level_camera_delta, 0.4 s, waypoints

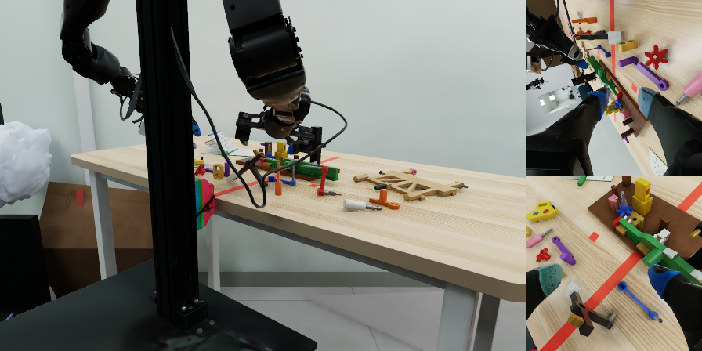R 11 148 845, -20 56 81, 97 21 10, 94. L -170 146 923, 75 50 -43, -38 86 33, 33. Camera 230, 0 25 97, 100 0 0

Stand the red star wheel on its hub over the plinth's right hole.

R500500500500500500501 L504527502526534527499
